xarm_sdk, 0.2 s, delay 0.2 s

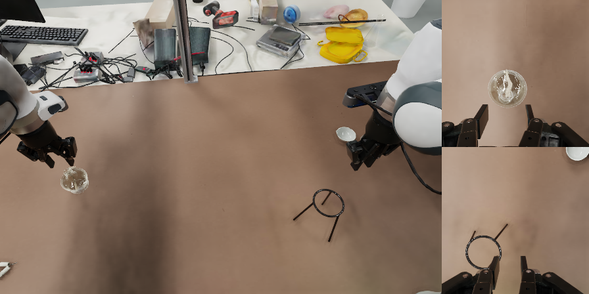R 333 -391 242, -2 1 -100, 15 -99 -1, 30. L 500 390 142, 0 0 -100, 0 -100 0, 50. Camera -2 -12 811, 60 -7 -80, -12 -99 -1
right.set_servo_cartesian([332.5, -391.5, 241.8, -179.2, 1.0, 8.4])
right.set_gripper_position(286)
left.set_servo_cartesian([500.1, 390.1, 142.1, 180.0, 0.1, 0.1])
left.set_gripper_position(485)

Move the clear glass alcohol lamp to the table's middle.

right.set_servo_cartesian([332.3, -391.4, 241.7, -179.1, 0.9, 8.3])
right.set_gripper_position(289)
left.set_servo_cartesian([502.4, 394.0, 128.7, 180.2, 0.2, 0.1])
left.set_gripper_position(479)
